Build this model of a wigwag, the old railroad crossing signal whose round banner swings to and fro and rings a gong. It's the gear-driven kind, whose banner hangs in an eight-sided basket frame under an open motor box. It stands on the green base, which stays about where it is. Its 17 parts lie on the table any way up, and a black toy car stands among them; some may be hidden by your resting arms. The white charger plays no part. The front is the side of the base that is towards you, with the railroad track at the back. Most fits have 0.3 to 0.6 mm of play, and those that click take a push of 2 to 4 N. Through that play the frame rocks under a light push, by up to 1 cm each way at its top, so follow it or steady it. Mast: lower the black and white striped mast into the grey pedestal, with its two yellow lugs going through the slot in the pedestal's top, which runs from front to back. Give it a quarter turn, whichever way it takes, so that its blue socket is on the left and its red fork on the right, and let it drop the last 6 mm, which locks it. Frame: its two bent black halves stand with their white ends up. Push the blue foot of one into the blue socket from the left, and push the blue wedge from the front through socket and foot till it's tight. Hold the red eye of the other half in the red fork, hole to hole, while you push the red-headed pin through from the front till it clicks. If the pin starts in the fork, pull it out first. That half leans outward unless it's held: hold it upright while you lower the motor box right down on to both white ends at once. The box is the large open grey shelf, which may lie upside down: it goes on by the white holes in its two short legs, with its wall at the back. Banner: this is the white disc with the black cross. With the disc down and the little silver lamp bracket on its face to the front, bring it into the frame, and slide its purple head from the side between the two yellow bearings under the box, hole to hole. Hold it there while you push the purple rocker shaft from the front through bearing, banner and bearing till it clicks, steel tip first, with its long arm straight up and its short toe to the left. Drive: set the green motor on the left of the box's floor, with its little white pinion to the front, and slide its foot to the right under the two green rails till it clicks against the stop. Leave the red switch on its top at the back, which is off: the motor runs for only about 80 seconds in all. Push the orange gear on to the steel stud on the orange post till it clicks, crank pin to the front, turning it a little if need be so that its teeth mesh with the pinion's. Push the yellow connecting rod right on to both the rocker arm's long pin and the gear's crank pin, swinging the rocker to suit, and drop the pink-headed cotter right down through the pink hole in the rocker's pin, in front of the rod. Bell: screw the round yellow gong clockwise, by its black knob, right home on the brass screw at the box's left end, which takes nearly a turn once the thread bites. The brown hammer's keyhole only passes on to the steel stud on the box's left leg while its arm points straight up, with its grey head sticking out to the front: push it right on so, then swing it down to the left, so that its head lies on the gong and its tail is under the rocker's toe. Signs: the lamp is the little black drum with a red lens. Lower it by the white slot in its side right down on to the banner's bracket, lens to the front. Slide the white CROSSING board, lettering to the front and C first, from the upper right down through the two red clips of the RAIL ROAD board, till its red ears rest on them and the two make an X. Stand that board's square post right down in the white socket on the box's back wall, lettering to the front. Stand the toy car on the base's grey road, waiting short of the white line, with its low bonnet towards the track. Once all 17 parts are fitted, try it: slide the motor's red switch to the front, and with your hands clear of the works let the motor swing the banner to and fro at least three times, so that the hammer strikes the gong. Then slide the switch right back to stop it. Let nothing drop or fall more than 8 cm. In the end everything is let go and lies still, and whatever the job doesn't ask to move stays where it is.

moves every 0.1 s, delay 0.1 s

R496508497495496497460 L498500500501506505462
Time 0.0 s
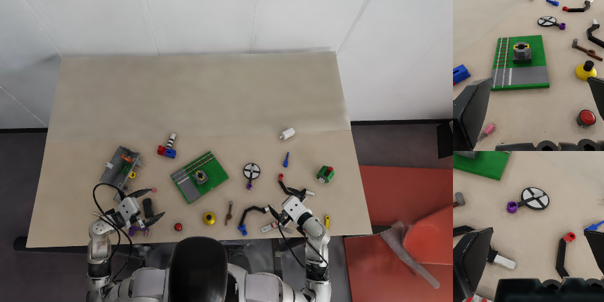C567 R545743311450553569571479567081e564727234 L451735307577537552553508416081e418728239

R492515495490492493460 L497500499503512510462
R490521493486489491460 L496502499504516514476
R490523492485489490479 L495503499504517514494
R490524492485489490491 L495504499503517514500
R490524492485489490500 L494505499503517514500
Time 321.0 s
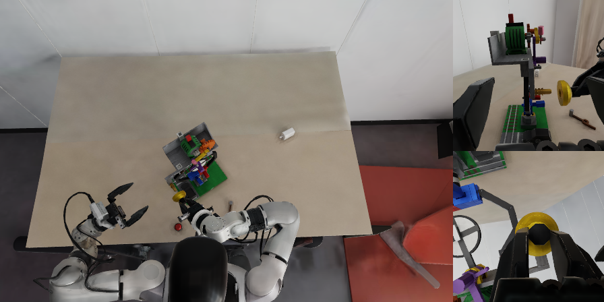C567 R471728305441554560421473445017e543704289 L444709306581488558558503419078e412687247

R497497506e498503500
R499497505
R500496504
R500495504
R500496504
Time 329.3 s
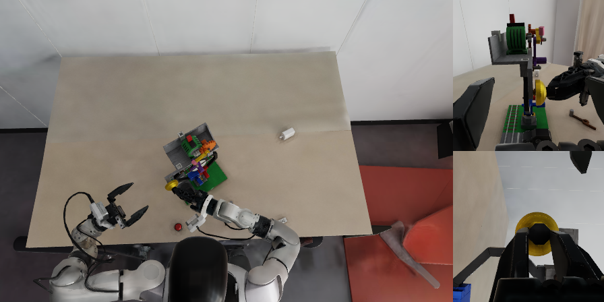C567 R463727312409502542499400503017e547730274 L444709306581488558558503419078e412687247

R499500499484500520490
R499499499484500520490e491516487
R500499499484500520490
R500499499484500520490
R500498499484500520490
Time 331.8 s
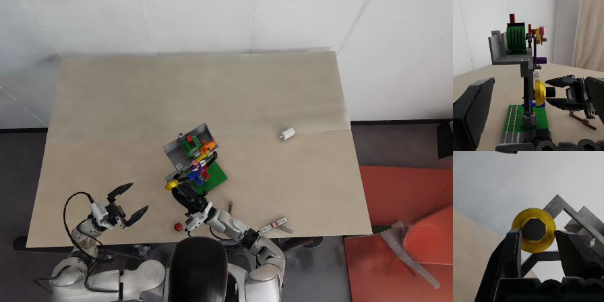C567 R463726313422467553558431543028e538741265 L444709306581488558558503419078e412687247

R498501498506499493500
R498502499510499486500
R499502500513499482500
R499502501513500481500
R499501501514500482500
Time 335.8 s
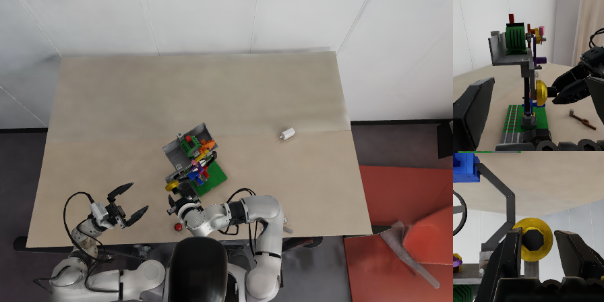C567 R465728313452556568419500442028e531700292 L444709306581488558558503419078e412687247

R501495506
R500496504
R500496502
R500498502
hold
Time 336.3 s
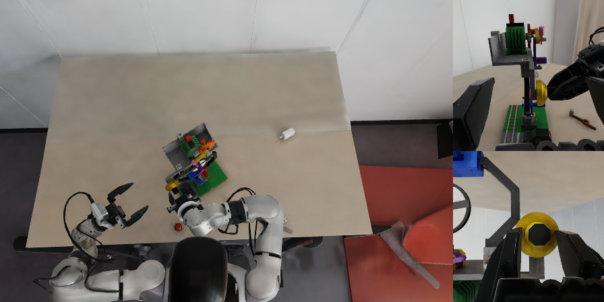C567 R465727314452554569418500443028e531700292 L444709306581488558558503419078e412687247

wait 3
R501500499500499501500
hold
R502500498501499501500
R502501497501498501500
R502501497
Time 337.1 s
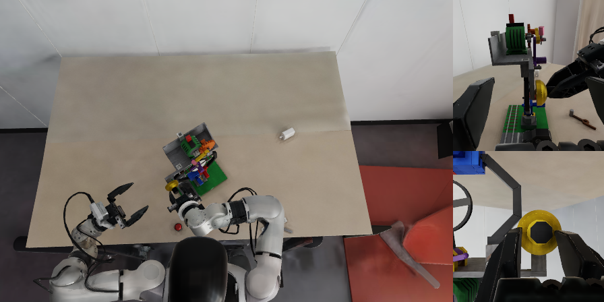C567 R466727314452553570418500443028e531700292 L444709306581488558558503419078e412687247

R501501498
R500501498
hold
hold
hold
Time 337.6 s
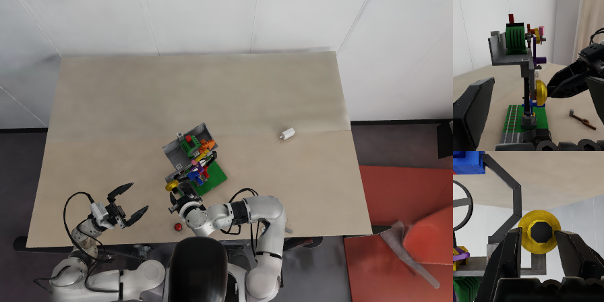C567 R466727314451552570418500443028e532701292 L444709306581488558558503419078e412687247

R501501500500500500471
R500501500500500500471
R501500501500501500484
R501500501500501500484
R501500501500501500484
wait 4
R500500501496500506490
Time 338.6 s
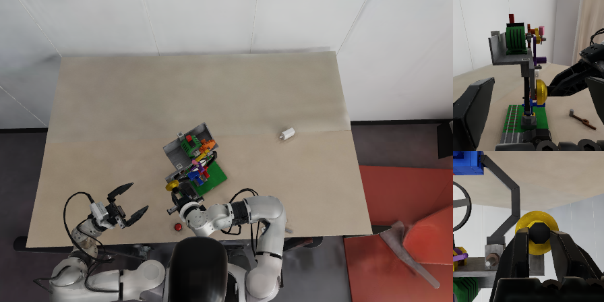C567 R466727314450552569418499442017e533702292 L444709306581488558558503419078e412687247

R500500501492500512490
R499500501488500516490
R499500501487500517490
R500500501487500517490
R500500500487501518490
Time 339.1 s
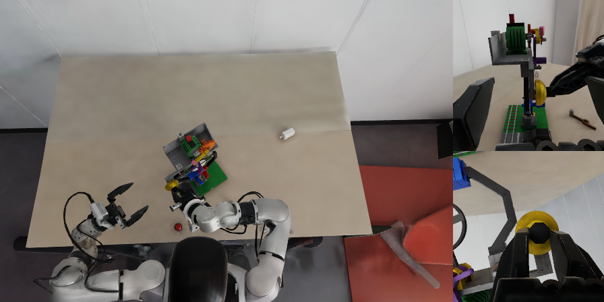C567 R465727314440550562421474444017e538706290 L444709306581488558558503419078e412687247

R500500500486501518490
R500500500486501518490
R500500500486500517490
R500500500486500517490
R500500500486501517490
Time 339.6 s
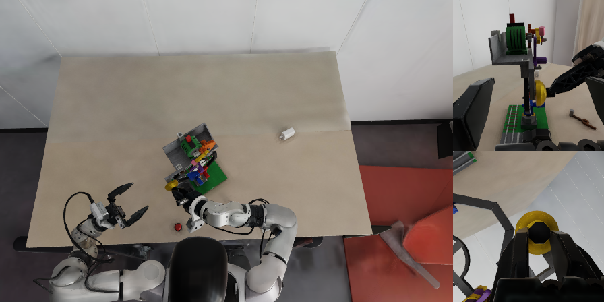C567 R464728313426542553434440455017e544714286 L444709306581488558558503419078e412687247

R500500500486501518490
R500500500486501518490
R500500500486500518490
R500500500486500517490
R500500500486500517490
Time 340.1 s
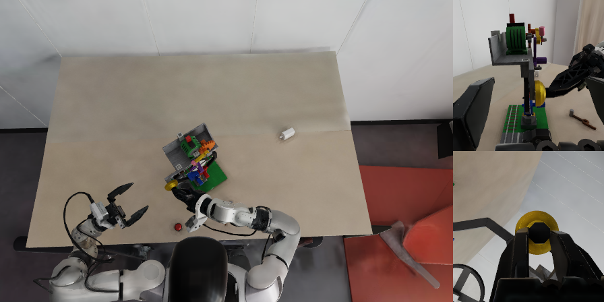C567 R464728313416529546454416470017e547721281 L444709306581488558558503419078e412687247

R501500500486501518490
R500500500485501518490
R500500500485501518490
R500500500485501518490
R500500500485501518490
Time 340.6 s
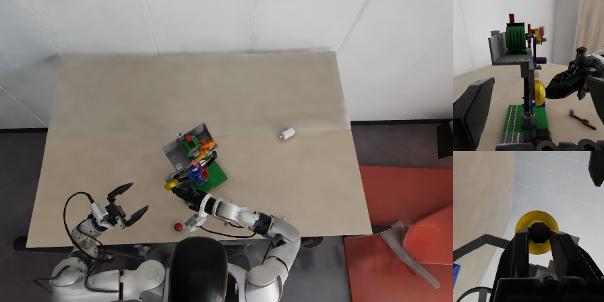C567 R463728313411514543480403489017e547727277 L444709306581488558558503419078e412687247

R500500500485500518490
R500499500486500518490
R500499500485500518490
R499499500485501519490
R500500500500500500490
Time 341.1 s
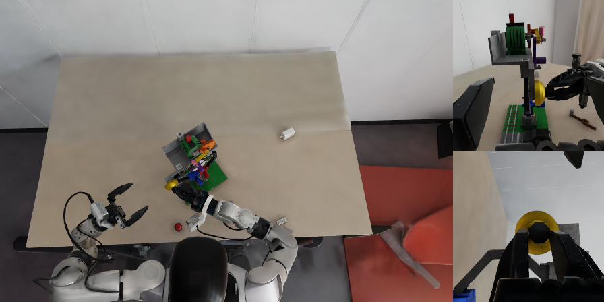C567 R463727313409499542504400506017e546732273 L444709306581488558558503419078e412687247

R500500500500500500490
hold
R500499500498501503490
hold
hold
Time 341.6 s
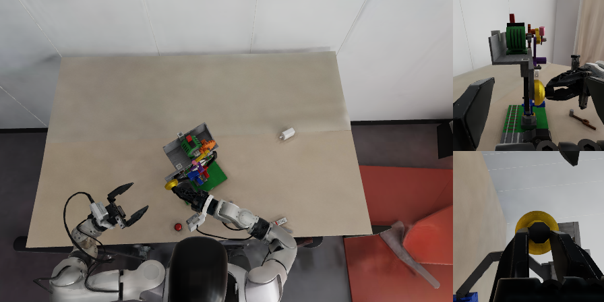C567 R463727313409498542505400507017e546732272 L444709306581488558558503419078e412687247

R500500499498500501514
R500500499498500501507
R499500499499500501505
R497497496
R498497496
R498498496
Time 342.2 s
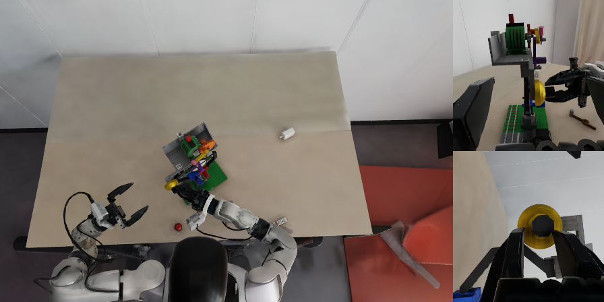C567 R464728314410499544506401508024e546732272 L444709306581488558558503419078e412687247

R498498497
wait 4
R499499500
hold
R499499499500499499500
R499499498
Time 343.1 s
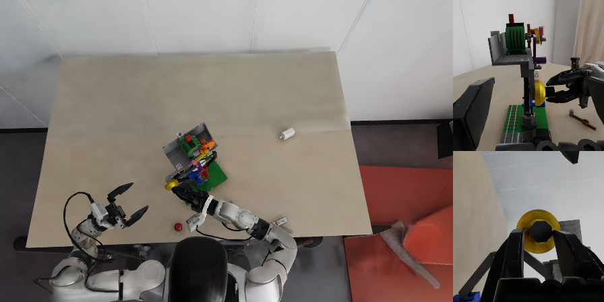C567 R463727313410498543506400508024e546732272 L444709306581488558558503419078e412687247

R499498498
R500499498
hold
hold
hold
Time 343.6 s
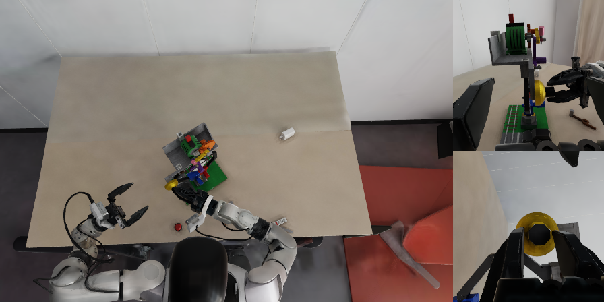C567 R463727312409498542505400508024e546732273 L444709306581488558558503419078e412687247

R500500500500500500475
R500500500500500500475
R500500500500500500484
R500500500500500500484
R500500500500500500484
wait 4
R500500500498500503490
R500500500495500506490
R500500500493500509490
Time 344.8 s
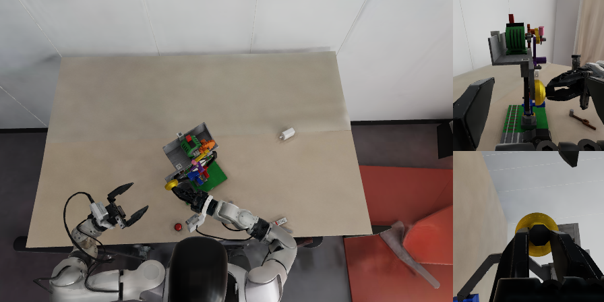C567 R463727312409498542507401508017e546732272 L444709306581488558558503419078e412687247

R500500500500500500490
R500500500500500500490
hold
hold
hold
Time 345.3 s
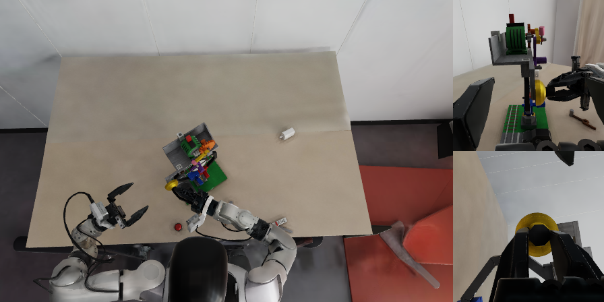C567 R463727312409496542510401511017e546733272 L444709306581488558558503419078e412687247

hold
hold
hold
hold
R500500500498500503490
R500500500495500507490
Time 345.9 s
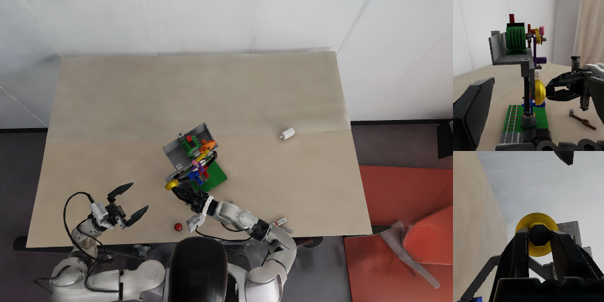C567 R463727312410495542511401511017e546733272 L444709306581488558558503419078e412687247

R500500500493500509490
R500500500500500500490
R500500500500500500490
hold
hold
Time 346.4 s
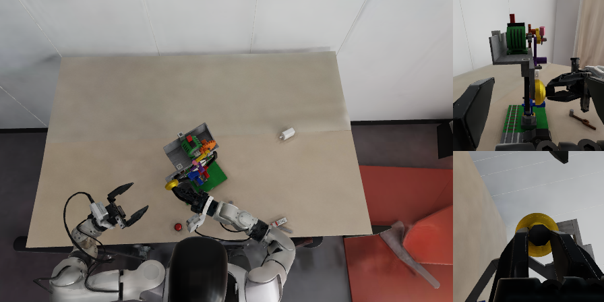C567 R463727312410492543516402514017e545734271 L444709306581488558558503419078e412687247

hold
hold
R500500500500500500514
R500500500500500500512
R500500500500500500509
hold
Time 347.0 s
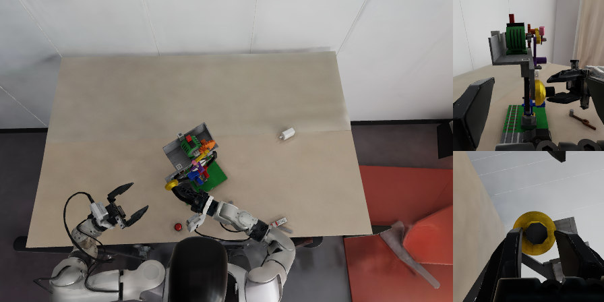C567 R463726313410491543517402513028e545734271 L444709306581488558558503419078e412687247

hold
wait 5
R511502495
R523503491499500499500
R534504490495501499500
R537502492493502499500
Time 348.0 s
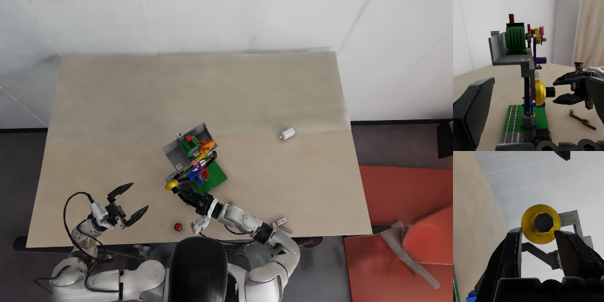C567 R468729311410494544514402515028e549733268 L444709306581488558558503419078e412687247

R538505495488503498500
R538507498485504496500
R525503500489503498500
R523505502487504497500
R527510503484505495500
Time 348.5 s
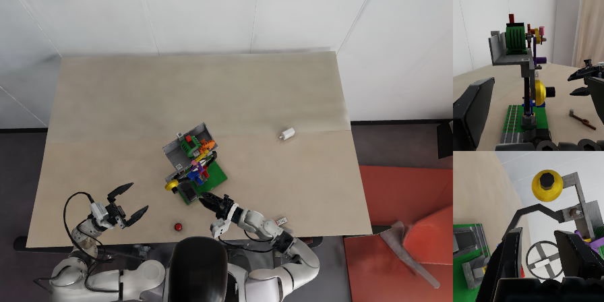C567 R483733309413507548510406532028e561728259 L444709306581488558558503419078e412687247

R534515504480507493500
R533514504479507494500
R531513504479507494500
R529514504479507493500
R527515504479507493500
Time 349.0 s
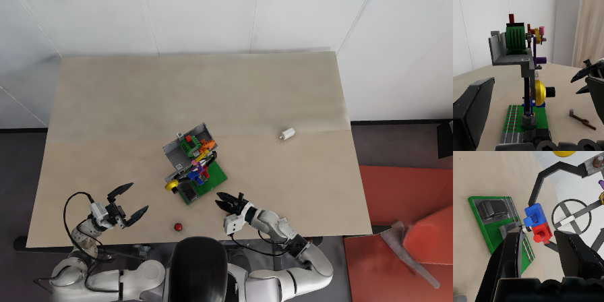C567 R497740309420533550504420560028e567719255 L444709306581488558558503419078e412687247

R525516504479508493500
R524517504479508493500
R523517504479508492500
R521516504479508492500
R520516504479508491500
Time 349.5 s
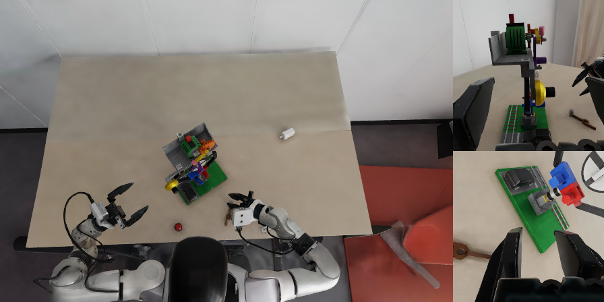C567 R506746309428556542504443582028e569715255 L444709306581488558558503419078e412687247

R518518504479508491500
R516520503478508491500e496502510
R514520502478509491500
R512519502478509491500
R510513502486507493500
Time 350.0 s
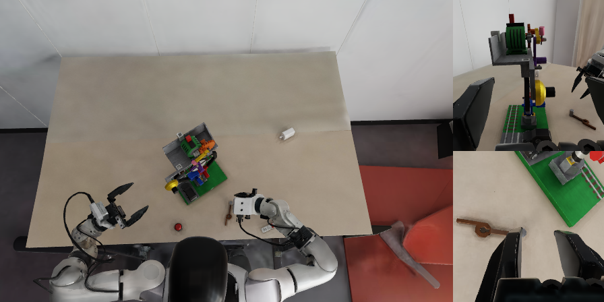C567 R510752309438573529506467594028e568714260 L444709306581488558558503419078e412687247

R508513501486506494500
R506513501487506494500
R505511503487506494500
R505512501488506494500
R504510501488505495500
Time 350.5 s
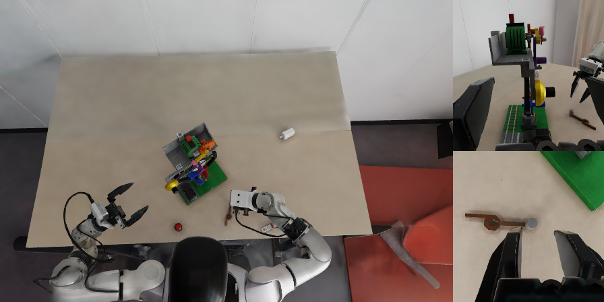C567 R511757309446582517511486599028e565715266 L444709306581488558558503419078e412687247

R503510501488505495500
R503509502489505495500
R504507502493504496500
R505503503497503498500
R505501503
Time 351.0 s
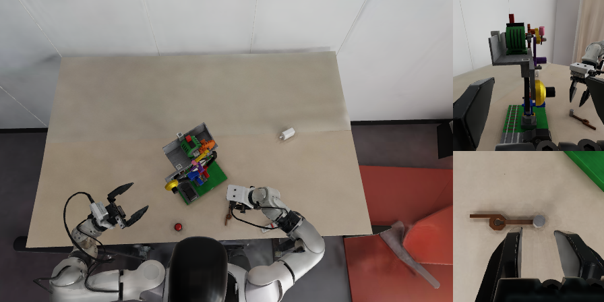C567 R510761309451587506514501599028e562716271 L444709306581488558558503419078e412687247

R503499504
R503499503
R503499503
R502499503
R502499503
R502499502
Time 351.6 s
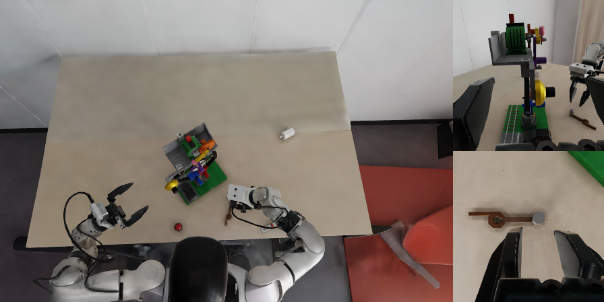C567 R511761309451587506515501599028e561716271 L444709306581488558558503419078e412687247

R501499502
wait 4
R498502500
R497505500
R496506500
R496508499
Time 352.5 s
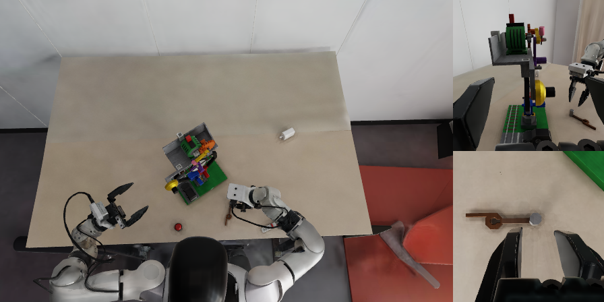C567 R510761310451587508516500599028e561716271 L444709306581488558558503419078e412687247

R496510498
R497509499
R497509499
R496509499
R496508498
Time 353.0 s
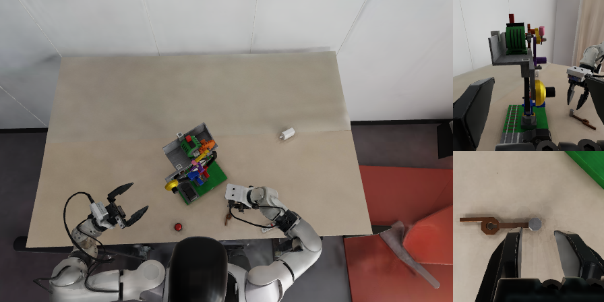C567 R509764310451587508516500599028e560718272 L444709306581488558558503419078e412687247

R497508498
R497509498
R497508498
R497507498
R498506498
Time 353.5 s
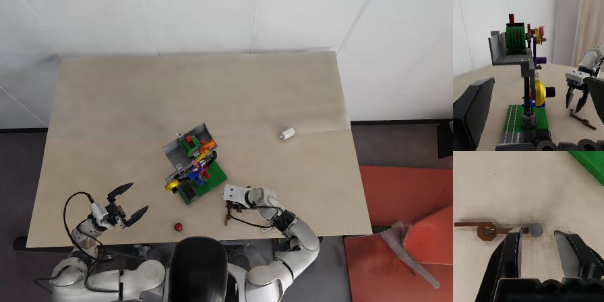C567 R508766310451587508516500599028e559719272 L444709306581488558558503419078e412687247

R498506498
R499504498
R499503497
R499503497
R499503497
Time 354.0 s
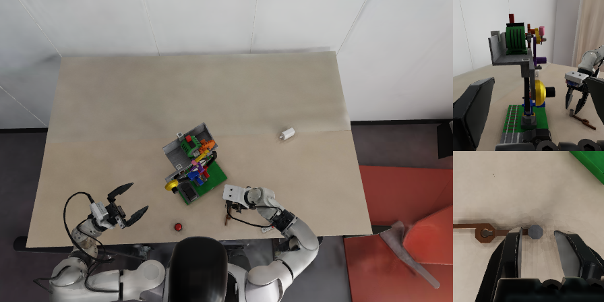C567 R507766310451587508516500599028e558719272 L444709306581488558558503419078e412687247

R499502498
R499501499
hold
hold
R500500500501500501472
R500500500501500501472
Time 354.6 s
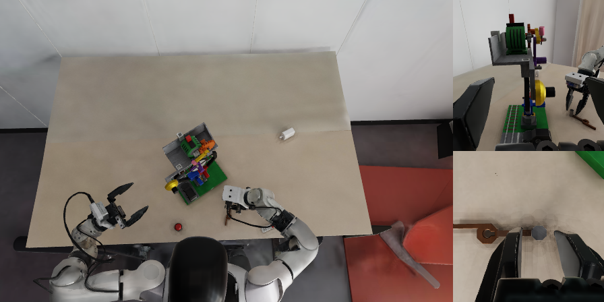C567 R507767310451587507516501599021e558720272 L444709306581488558558503419078e412687247

R500499500501500501486
R501499501500500500489
R501499501500500500489
R501499501500501500489
hold
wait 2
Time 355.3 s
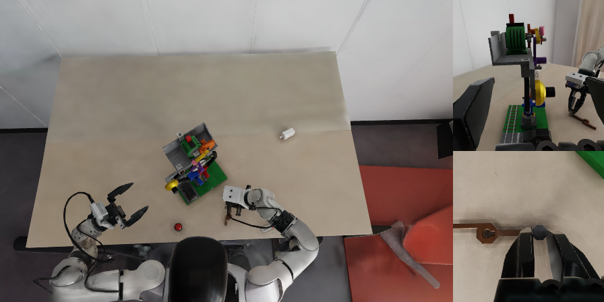C567 R507767310451587508516500599012e559719272 L444709306581488558558503419078e412687247

hold
R501489500501499500490
R501479500503499501490
R503472500507497502490
R503471500510495504490
R503471500515493505490
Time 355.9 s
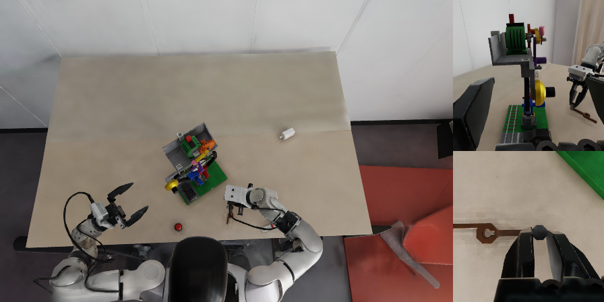C567 R509761310450586512515495599012e561717270 L444709306581488558558503419078e412687247

R501472500518491506490
R499473501520491506490
R497472502521490507490
R496472502522490506490
R495472502522491506490
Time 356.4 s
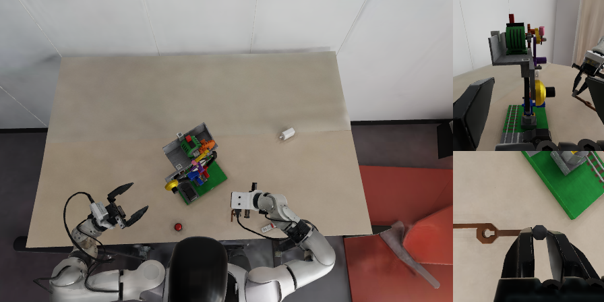C567 R511749311441576529503467594012e567712262 L444709306581488558558503419078e412687247

R493472502522491506490
R492473502522491506490
R490473502522491506490
R489473501521491506490
R487473500521491506490
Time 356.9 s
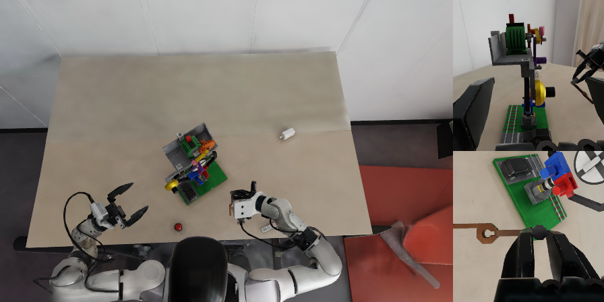C567 R508739312432560542496441580012e569711258 L444709306581488558558503419078e412687247

R486474500521491506490
R484475500521492505490
R482476499521492505490
R479476499521492506490e494515506
R477475499521491506490e492516509
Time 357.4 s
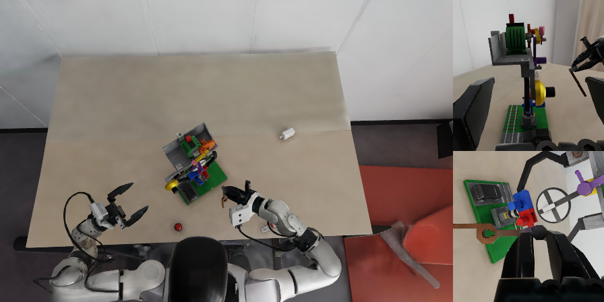C567 R500726312421538549493416554012e569713258 L444709306581488558558503419078e412687247

R476474500521492505490
R475475500521492504490
R472479498519492505490
R469480498519492505490
R471485501516494504490
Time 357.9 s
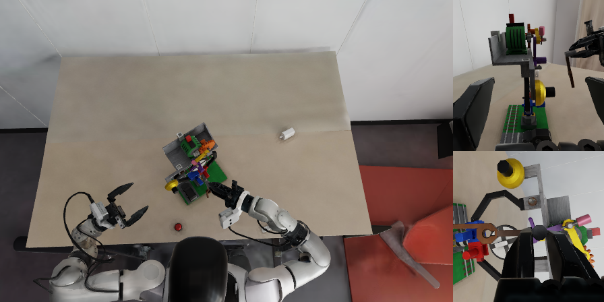C567 R489715313413517547495403525012e564718264 L444709306581488558558503419078e412687247

R475489503512495502490
R480494504508497501490
R487498503505498501490
R489500505503499501490
R490501506
